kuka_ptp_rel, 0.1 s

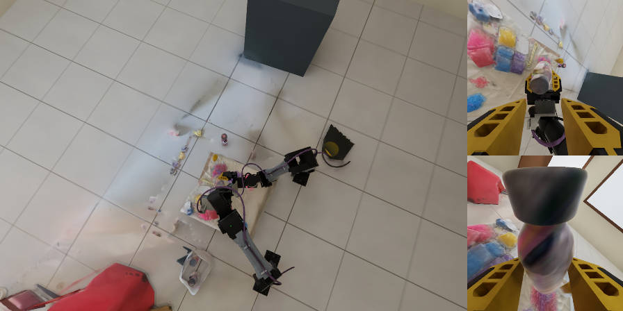R joints 42 110 47 56 18 -33, 408 -11 138, 91 41 -13, 40 -72 57, 55. L joints -32 107 114 -66 9 -62, 371 48 258, 36 -40 -84, 36 -77 52, 45. Camera 292 104 1285, 10 -24 -97, -92 -40 1

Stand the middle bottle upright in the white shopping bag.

R: PTP_REL {A1 0.01, A2 -0.02, A3 0.08, A4 -0.16, A5 0.05, A6 0.08}
R: GRIP(14.6)
L: GRIP(45.3)
